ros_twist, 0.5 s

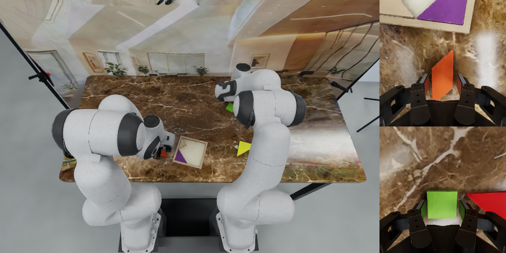R 617 -258 21, -1 0 -100, -55 -84 0, 52. L 322 152 26, 0 0 -100, -99 15 0, 44. Camera -139 9 1144, 48 -1 -88, -1 -100 1

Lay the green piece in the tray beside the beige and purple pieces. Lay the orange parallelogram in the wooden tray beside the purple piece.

right_twist: {linear: {x: 0.000, y: 0.000, z: -0.001}, angular: {x: 0.00, y: -0.01, z: 0.00}}
right_gripper: {position: 0.012}
left_twist: {linear: {x: 0.000, y: 0.000, z: -0.002}, angular: {x: 0.00, y: 0.00, z: 0.02}}
left_gripper: {position: 0.004}
